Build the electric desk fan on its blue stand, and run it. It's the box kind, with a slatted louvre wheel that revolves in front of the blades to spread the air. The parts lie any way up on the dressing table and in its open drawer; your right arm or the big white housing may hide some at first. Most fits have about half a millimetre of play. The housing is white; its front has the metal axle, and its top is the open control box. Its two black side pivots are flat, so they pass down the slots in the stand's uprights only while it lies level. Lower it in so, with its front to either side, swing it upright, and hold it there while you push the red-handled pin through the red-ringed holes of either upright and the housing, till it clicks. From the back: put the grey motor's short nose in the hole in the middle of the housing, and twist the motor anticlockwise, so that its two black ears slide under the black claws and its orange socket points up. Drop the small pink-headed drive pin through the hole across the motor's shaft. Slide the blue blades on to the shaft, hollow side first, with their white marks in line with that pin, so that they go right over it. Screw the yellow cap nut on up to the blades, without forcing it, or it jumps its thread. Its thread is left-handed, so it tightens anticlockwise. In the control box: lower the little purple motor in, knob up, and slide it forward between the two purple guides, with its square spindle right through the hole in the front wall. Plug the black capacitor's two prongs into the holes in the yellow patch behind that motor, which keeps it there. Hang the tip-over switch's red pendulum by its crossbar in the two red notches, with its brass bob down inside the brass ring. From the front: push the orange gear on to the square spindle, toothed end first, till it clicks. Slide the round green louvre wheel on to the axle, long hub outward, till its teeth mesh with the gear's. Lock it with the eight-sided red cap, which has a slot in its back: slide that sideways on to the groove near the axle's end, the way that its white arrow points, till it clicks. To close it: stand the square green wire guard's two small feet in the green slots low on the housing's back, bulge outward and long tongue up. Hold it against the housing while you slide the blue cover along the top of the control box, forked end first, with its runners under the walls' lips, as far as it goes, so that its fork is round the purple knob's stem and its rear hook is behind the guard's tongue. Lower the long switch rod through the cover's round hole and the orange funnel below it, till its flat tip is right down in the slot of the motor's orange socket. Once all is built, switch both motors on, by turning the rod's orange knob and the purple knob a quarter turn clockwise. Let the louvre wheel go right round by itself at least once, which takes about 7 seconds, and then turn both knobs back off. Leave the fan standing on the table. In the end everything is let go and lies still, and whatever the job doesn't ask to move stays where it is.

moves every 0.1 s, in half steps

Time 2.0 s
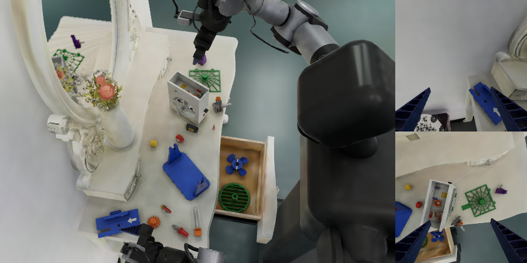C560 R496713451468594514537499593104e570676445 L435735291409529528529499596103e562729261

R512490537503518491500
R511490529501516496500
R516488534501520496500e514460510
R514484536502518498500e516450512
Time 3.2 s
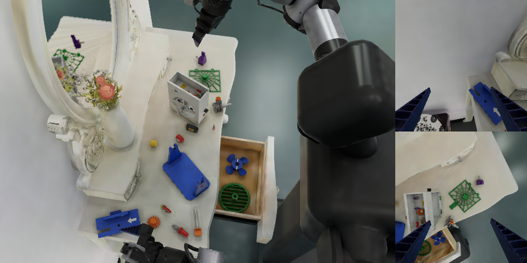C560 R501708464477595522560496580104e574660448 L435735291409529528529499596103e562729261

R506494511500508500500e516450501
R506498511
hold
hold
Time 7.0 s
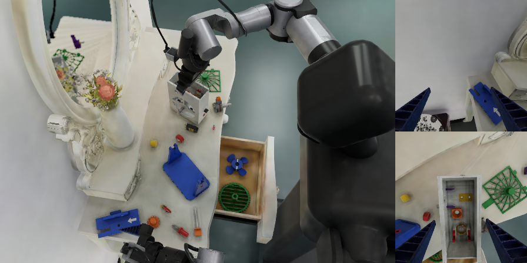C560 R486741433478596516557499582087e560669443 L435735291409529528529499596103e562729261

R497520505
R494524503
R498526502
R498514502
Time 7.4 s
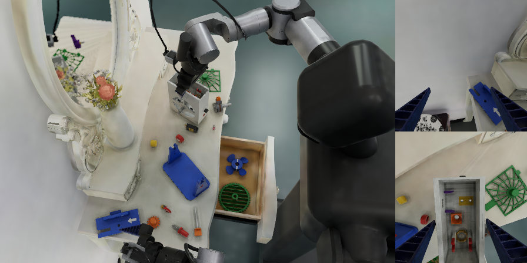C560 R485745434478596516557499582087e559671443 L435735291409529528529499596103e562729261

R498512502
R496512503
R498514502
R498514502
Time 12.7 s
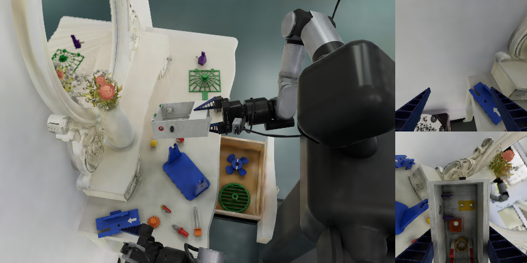C560 R493732392402504480486415550065e578680445 L435735291409529528529499596103e562729261

R517484477519472515490
R514486475519472517490
R510496474521472515490
R508500472521472515490
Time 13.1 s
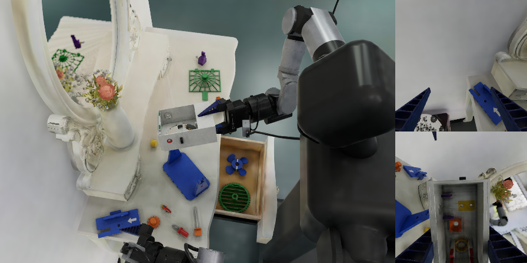C560 R497730386409498459486407534065e578677446 L435735291409529528529499596103e562729261

R507502470521470515490
R505506471521470515490
R502508471521472515490
R501508469519472515490
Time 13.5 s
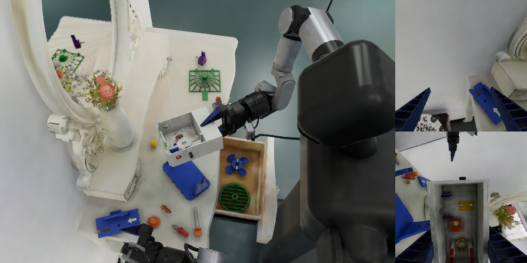C560 R499733378421497439490402517065e575677446 L435735291409529528529499596103e562729261

R501510469519470515490
R502514471519470515490
R500518474519472517490
R498520476519474517490
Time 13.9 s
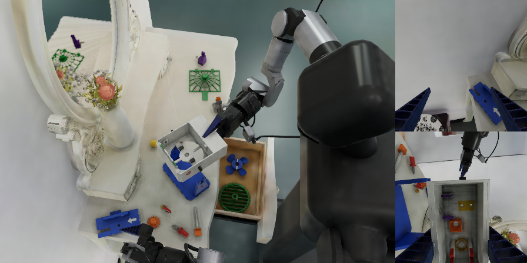C560 R500737372437499423499400502065e570679444 L435735291409529528529499596103e562729261

R496512488510484511490
R494510499503496504490
R496512501
R498512500
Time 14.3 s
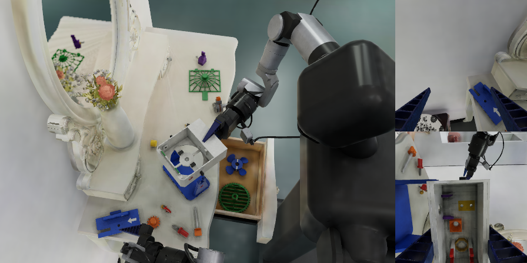C560 R500740371440501420501400499065e567681443 L435735291409529528529499596103e562729261

R498510500
R498508500
R498506500
R498506500
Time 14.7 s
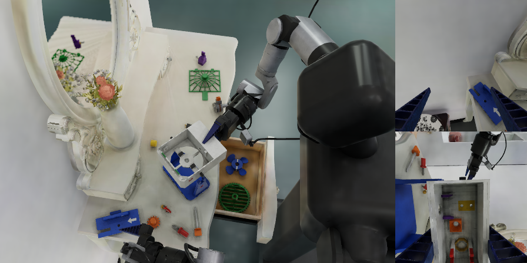C560 R500743371440501420501400498065e567684442 L435735291409529528529499596103e562729261

R498506500
hold
hold
R498494498
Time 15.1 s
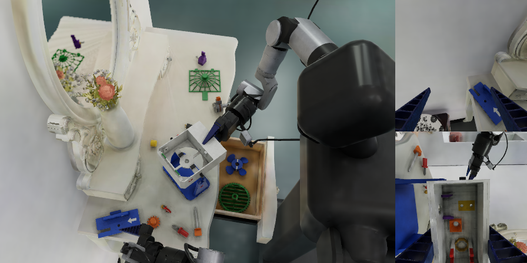C560 R500745371440501420501400498065e566685441 L435735291409529528529499596103e562729261

R498494498
R498496500
R498496500
R498496500
R500496500
R500496500
R498496500
R498496500
R498496498
R500494498
R498494500
R498496500
R498496500
R498506502500498502490
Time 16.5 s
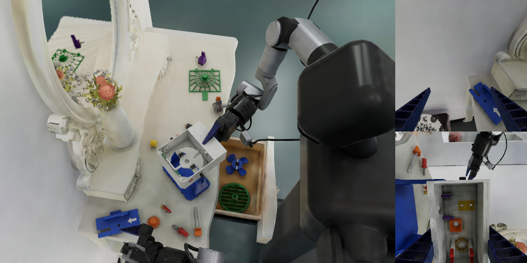C560 R500745371440500420501400499065e566686441 L435735291409529528529499596103e562729261

R498516502
R498520502
R498522500
R498522500
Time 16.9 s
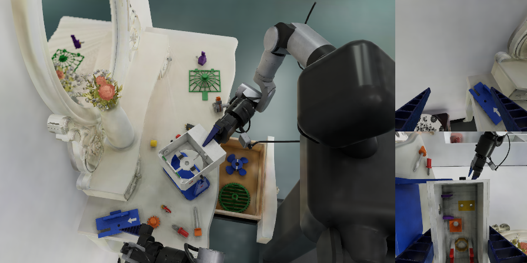C560 R500750371441500419502400498065e565689439 L435735291409529528529499596103e562729261

R498522502
R498522502
R498522500
R498518500
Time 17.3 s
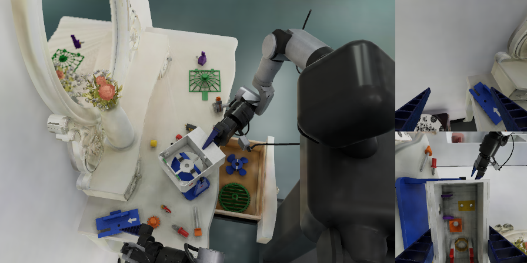C560 R499754371441500419502400498065e565693436 L435735291409529528529499596103e562729261

R498514502
R498512502
R500512500
R498512500
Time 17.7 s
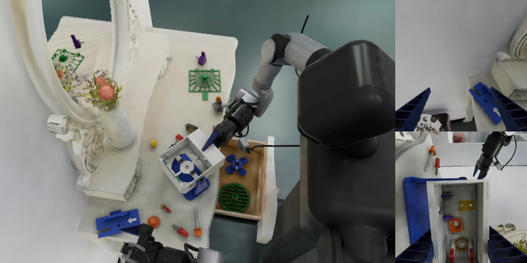C560 R499758371441500419502400498065e564697434 L435735291409529528529499596103e562729261

R498510500
R498506502
R500506500
R498508500e509514493
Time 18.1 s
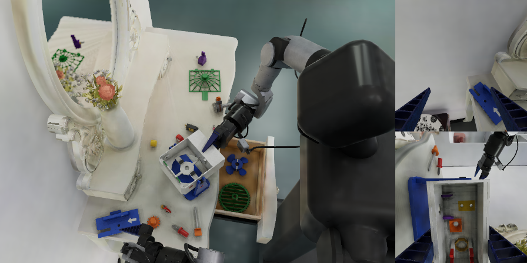C560 R499760371441500419502400498065e564698433 L435735291409529528529499596103e562729261

R498506500
R498504502
hold
hold
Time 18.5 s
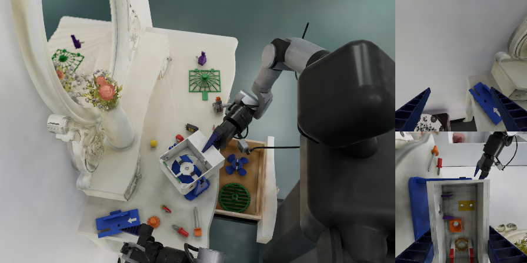C560 R499760371441499419502400499065e565699433 L435735291409529528529499596103e562729261

hold
R500498502505500495490
R500492500510500488490
R502490500514500486490
R502490500512500486490
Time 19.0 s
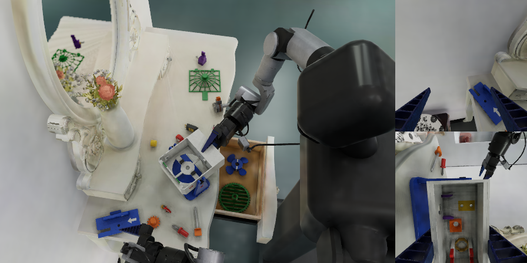C560 R499759371441509420494400492065e566692438 L435735291409529528529499596103e562729261

R500492500512500486490
R500490498512500486490
R500490498512500486490
R500490498514500486490
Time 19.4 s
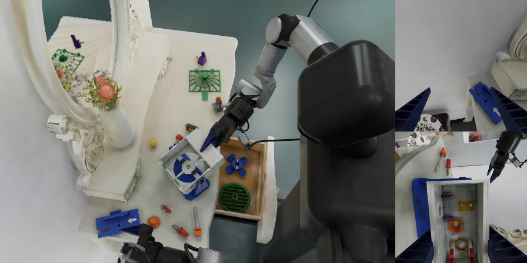C560 R499757371442521421485402485065e566683442 L435735291409529528529499596103e562729261

R500490498514500486490
R500490498512500486490
R500492498512500486490
R500492498512500486490
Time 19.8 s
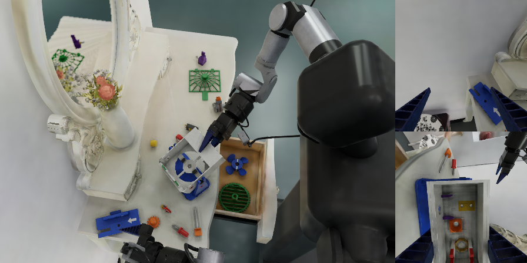C560 R499755371445535424474407476065e567673445 L435735291409529528529499596103e562729261

R500490498512500486490
R500490498514500486490
R497492496512500486490
R497492496512500486490
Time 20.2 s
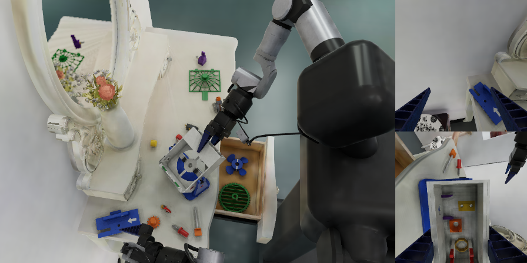C560 R499753370449547428464412468065e567666446 L435735291409529528529499596103e562729261

R498492498512500486490
R498490498512500486490
R497490496514500484490
R497490496515500481490
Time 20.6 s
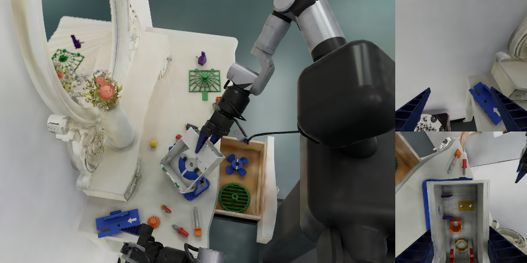C560 R498751370454557432456419462065e567661446 L435735291409529528529499596103e562729261

R495488495517500479490
R495486495519500479490
R495486495519500479490
R493486493519500479490
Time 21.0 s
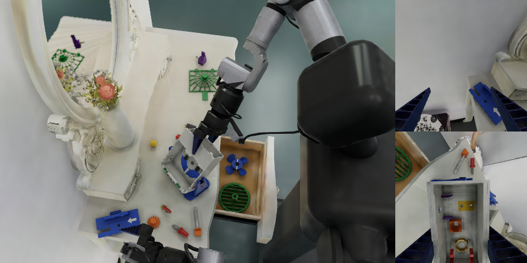C560 R496748368466574442442435452065e560653444 L435735291409529528529499596103e562729261

R493486491519500477490
R493486491519500477490
R491488491519498479490
R489488492519498479490
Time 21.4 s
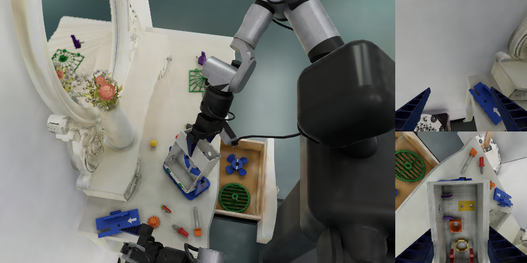C560 R495746367480586453432453444065e551649439 L435735291409529528529499596103e562729261

R488488490519500479490
R486490490519500479490
R486490490519500479490e445502460
R486492490519500479490e446504456
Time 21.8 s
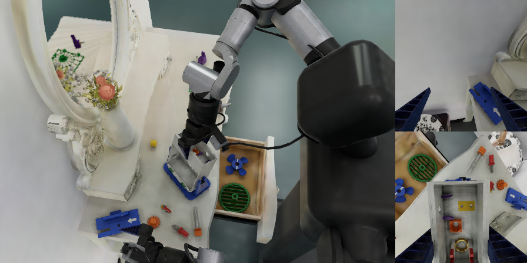C560 R493744365495594466425474439065e540648431 L435735291409529528529499596103e562729261

R491494493510500488490
R491496495509500491490
R489496494510500486490
R489494494512500486490
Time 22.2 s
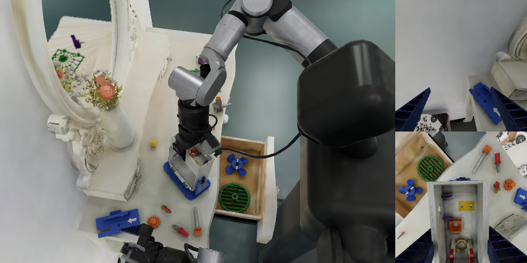C560 R491744364503596472423484438065e533649425 L435735291409529528529499596103e562729261

R489494494512500488490
R489496494512500486490
R489496494512500486490
R491496495507500493490
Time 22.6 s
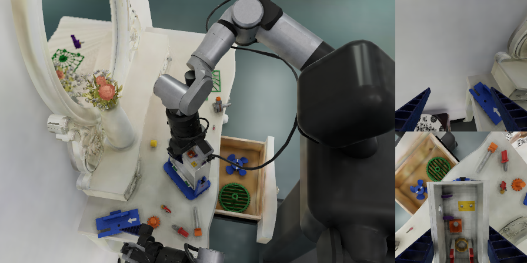C560 R490743362514597481423499437065e526650416 L435735291409529528529499596103e562729261

R496498499
hold
hold
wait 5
L520504501497504492460
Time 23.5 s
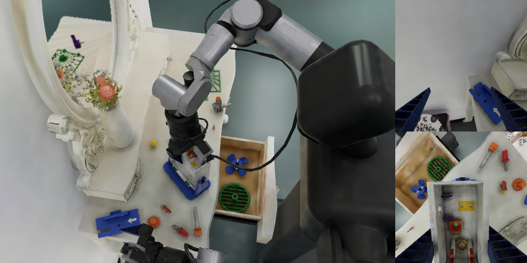C560 R490743362515597482423500437065e526650415 L436736291409530529530499595096e562729260

L541508502494506487460
L557506503491510481460
L566510506488512478468e505486430
L567506503487512480481e502482425
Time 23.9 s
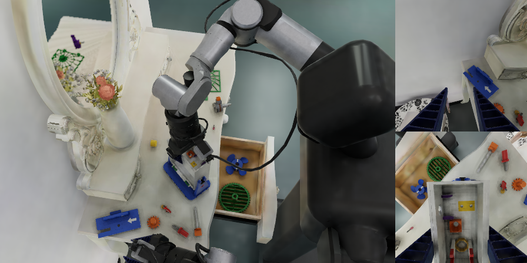C560 R489743362514597482423500437065e526650415 L448738291417545532536501593042e564727252

L572512505484512478494
L570508507488512478500
L568508507490512477500
L567510503488512478500e491486467
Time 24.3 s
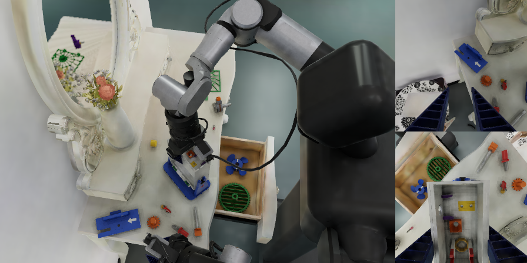C560 R489743362514597482423500437065e526650415 L461741292428560534544502590039e564725246

L568510505489512480500e487486470
L566512508489512480500
L566516510488512478500
L563520512488512478500
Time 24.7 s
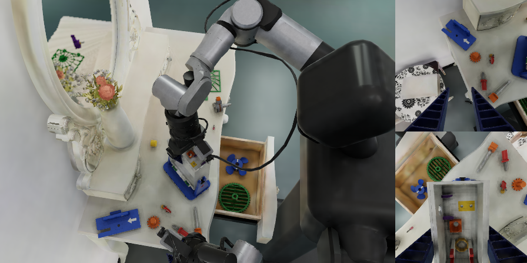C560 R489743362514597482423500437065e526650415 L478745293444576533552501585039e561723241

L561524515488512478500
L554534520489510482500
L546542523492508487500e497490482
L533554527497504492500e511494482
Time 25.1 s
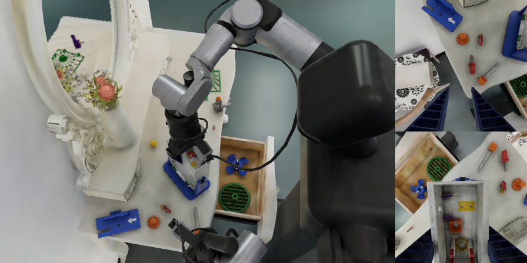C560 R489743362514597482423499437065e526649415 L488752298455584531557500582039e559722240

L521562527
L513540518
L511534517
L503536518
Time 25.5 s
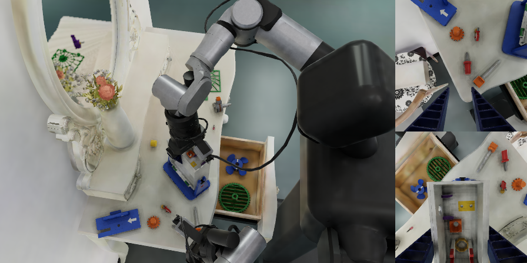C560 R489743362514597482423499437065e526649415 L490761302456584531558500582039e563723241

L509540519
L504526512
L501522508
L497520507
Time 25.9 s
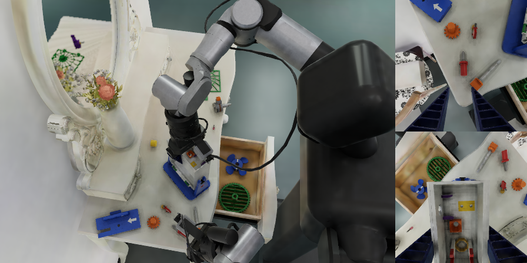C560 R489743362514597482423499437065e526649415 L490766304456584531558500582039e565724242

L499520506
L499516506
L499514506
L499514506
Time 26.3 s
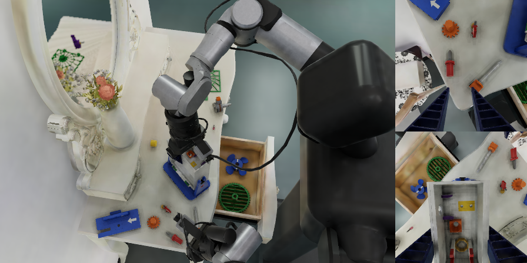C560 R489743362514597482423499437065e526649415 L490769305456585531558500582039e565724243

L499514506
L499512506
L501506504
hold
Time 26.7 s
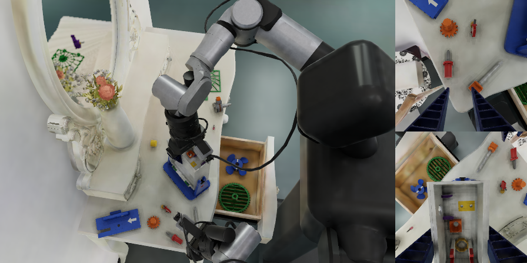C560 R489743362514597482423499437065e526649415 L489771306457585531558500582039e567724243

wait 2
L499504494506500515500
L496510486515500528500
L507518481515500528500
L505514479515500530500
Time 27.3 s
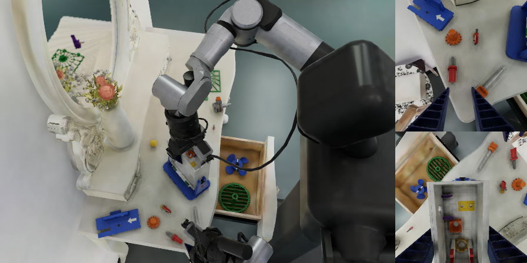C560 R489743362514597482423499437065e526649415 L488772304440570539558503582039e580721239

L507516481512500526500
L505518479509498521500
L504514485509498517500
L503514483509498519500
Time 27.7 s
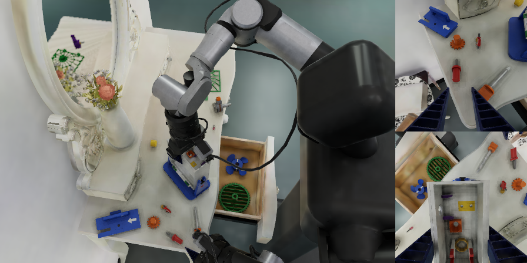C560 R489743362514597482423499437065e526649415 L488773302431557544557506582039e590717237

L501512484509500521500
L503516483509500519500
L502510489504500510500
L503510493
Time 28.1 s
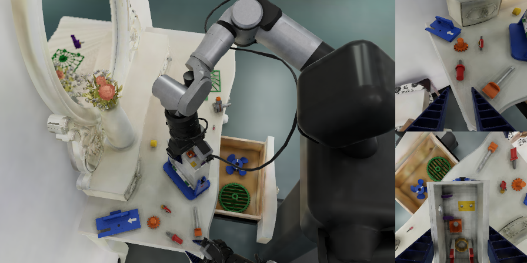C560 R489743362514597482423499437065e526649415 L488775300424545547556508583039e594716236

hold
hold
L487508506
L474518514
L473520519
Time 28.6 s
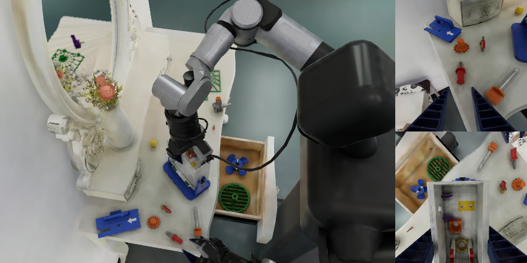C560 R489743362514597482423499437065e526649415 L485777301424545547556508583039e591718238

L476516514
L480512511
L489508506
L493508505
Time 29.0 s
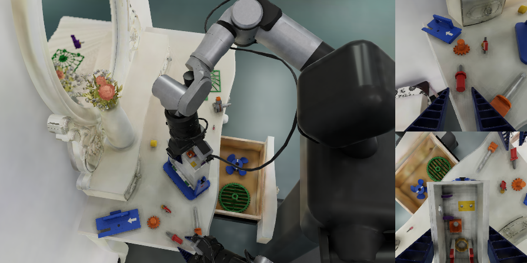C560 R489743362514597482423499437065e526649415 L481779303424545547556508583039e587720240

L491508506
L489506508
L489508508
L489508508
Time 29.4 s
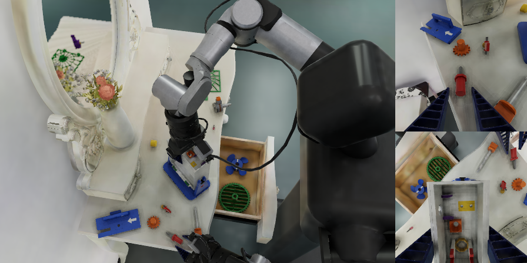C560 R489743362514597482423499437065e526649415 L479781305424545547556508583039e585721241

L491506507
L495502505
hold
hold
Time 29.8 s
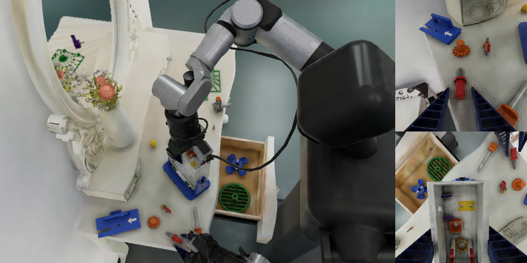C560 R489743362514597482423499437065e526649415 L478781305424545547556508583039e584722242

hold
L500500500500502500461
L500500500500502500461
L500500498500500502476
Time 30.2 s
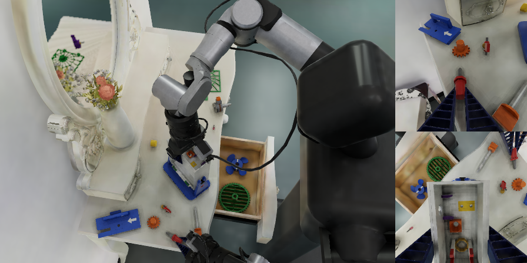C560 R489743362514597482423499437065e526649415 L478781306424545547556509582016e584722242

L500500500500500500485
L502502498500500500485
L502500498500500500485
hold
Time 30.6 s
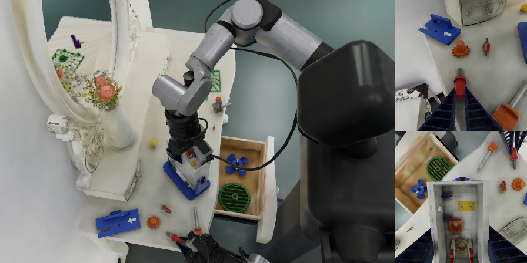C560 R489743362514597482423499437065e526649415 L478781305424545547556509582016e584722241

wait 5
L500482500
L500462500
L512452512510502496490
L528452522517504493490
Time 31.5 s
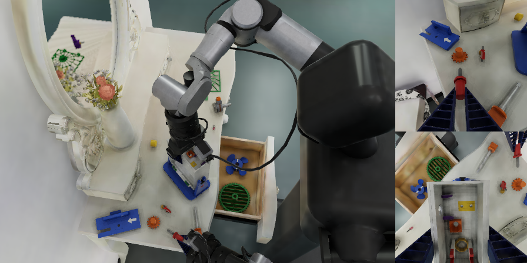C560 R489743362514597482423499437065e526649415 L480774307426545550557504582016e585720238

L541466530524508488490
L546478535530508485490
L546488535530510485490
L547490539532510485490
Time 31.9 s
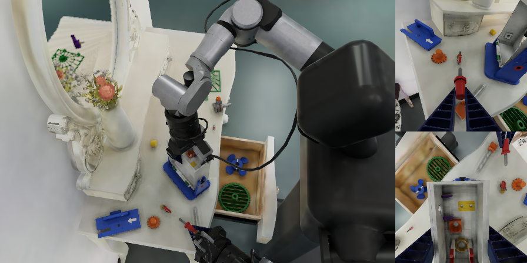C560 R489743362514597482423499437065e526649415 L490770314434540564561479576016e582715229

L546496535530510485490
L546500535530510485490
L546502535530510485490
L548502537530510485490
